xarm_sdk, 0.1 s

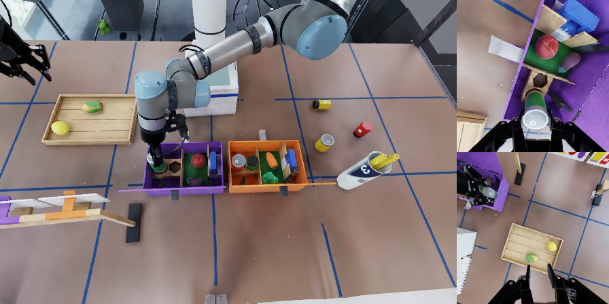R 349 -508 296, 1 0 -100, 32 -95 1, 40. L 534 -212 93, 25 -19 -95, 93 33 18, 53. Camera 850 -8 793, -43 7 -90, 7 100 5
right.set_servo_cartesian([349.5, -508.3, 295.6, 179.6, -0.2, 18.8])
right.set_gripper_position(389)
left.set_servo_cartesian([533.8, -212.4, 93.4, 169.4, 14.8, 106.7])
left.set_gripper_position(514)

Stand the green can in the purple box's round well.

right.set_servo_cartesian([349.5, -508.3, 295.5, 179.7, -0.2, 18.7])
right.set_gripper_position(390)
left.set_servo_cartesian([534.8, -211.4, 89.8, 169.4, 14.8, 106.7])
left.set_gripper_position(125)
